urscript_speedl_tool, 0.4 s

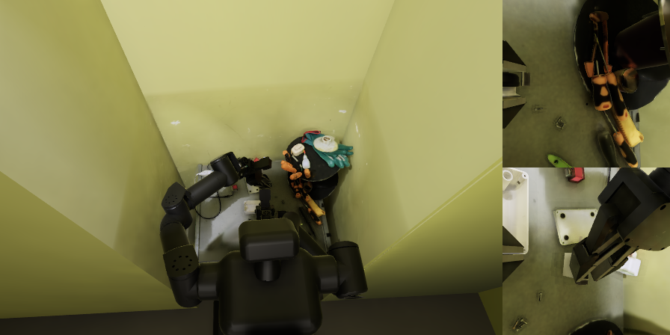R 31 1248 572, -3 69 72, 100 0 5, 2. L 46 1238 674, 61 79 -4, -4 -1 -100, 26. Camera 1303, -2 85 53, 100 2 0

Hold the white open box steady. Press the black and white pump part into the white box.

speedl(in_tool([0.000, 0.000, 0.000, 0.00, 0.00, 0.00]), a=5) # right
rq_move(255) # right
speedl(in_tool([0.005, 0.008, -0.039, 0.01, 0.00, 0.00]), a=5) # left
rq_move(255) # left
